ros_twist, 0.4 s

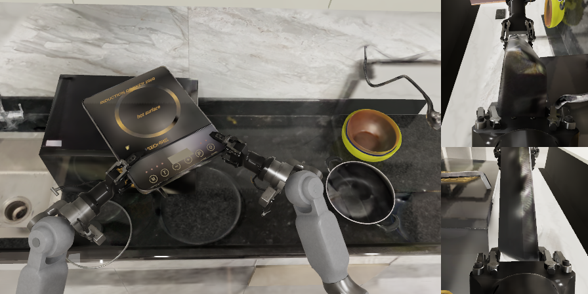R 625 -34 299, 53 85 4, -7 0 100, 54. L 562 135 299, 72 -70 3, 7 2 -100, 63. Camera 3 -1 1250, 53 -6 -85, -3 -100 5

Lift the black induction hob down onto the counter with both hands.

right_twist: {linear: {x: 0.000, y: 0.001, z: 0.001}, angular: {x: 0.00, y: 0.00, z: 0.00}}
right_gripper: {position: 0.040}
left_twist: {linear: {x: -0.001, y: 0.000, z: -0.001}, angular: {x: 0.00, y: 0.00, z: 0.00}}
left_gripper: {position: 0.040}
